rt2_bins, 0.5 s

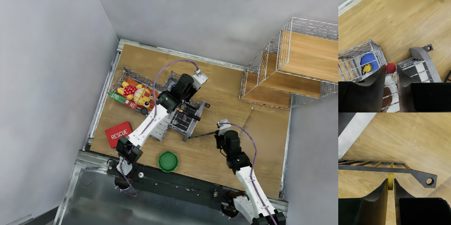R 302 -149 85, 55 31 -77, 49 -87 0, 9. L 489 49 197, 61 -44 -66, -58 -82 1, 18. Camera 172 93 1117, 19 4 -98, 23 -97 0

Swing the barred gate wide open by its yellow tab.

0 88 125 132 119 139 61 247 119 113 125 131 133 109 217
